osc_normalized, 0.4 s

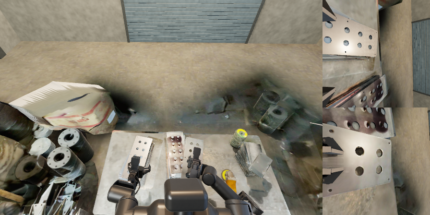R 431 -145 96, 69 -13 -71, -19 -98 0, 25. L 353 223 177, 79 -13 -60, -15 -99 2, 107. Camera -83 76 1264, 65 2 -76, 2 -100 0

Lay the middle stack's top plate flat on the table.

[-0.301, -0.480, -0.127, -0.001, 0.017, 0.252, 1.00, 0.000, 0.000, 0.000, 0.000, 0.000, 0.000, -1.00]
